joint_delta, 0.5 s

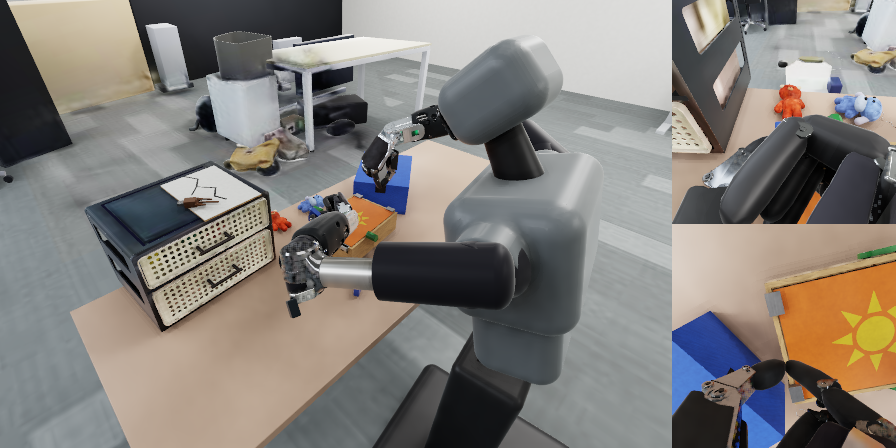R joints -103 -68 92 -86 2 -29 34, 394 -202 143, 0 0 -100, 26 97 0, 0, tips 24 39 154, 9 47 146, -2 34 79, -16 33 80, -26 24 71. L joints -85 34 -78 -86 -86 10 -31, 474 12 123, 93 -4 -38, -4 -100 -1, 13, tips -24 32 158, -10 53 146, 2 34 81, 17 33 81, 27 23 72. Camera -56 613 679, 49 -64 -59, -80 -61 0

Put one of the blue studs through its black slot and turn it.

R500500500500500500500499t500500500i500500500 L506491494515495507508487t500499500i500500500m500500500
